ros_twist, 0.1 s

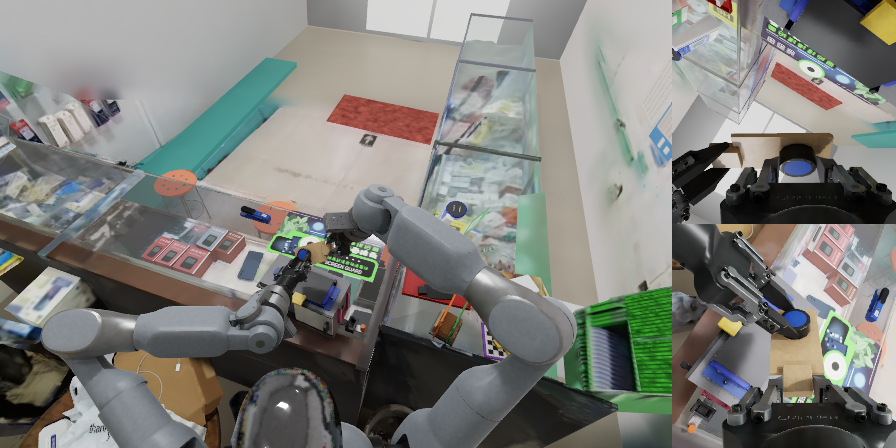R 515 -71 364, 36 33 -87, 91 7 40, 30. L 518 0 330, 89 -31 -33, 14 87 -46, 38. Camera -105 -49 1154, 67 -5 -74, -6 -100 1

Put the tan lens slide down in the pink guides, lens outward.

right_twist: {linear: {x: -0.005, y: 0.003, z: -0.003}, angular: {x: 0.03, y: 0.02, z: -0.01}}
right_gripper: {position: 0.004}
left_twist: {linear: {x: 0.000, y: 0.006, z: -0.005}, angular: {x: 0.00, y: 0.03, z: 0.03}}
left_gripper: {position: 0.012}
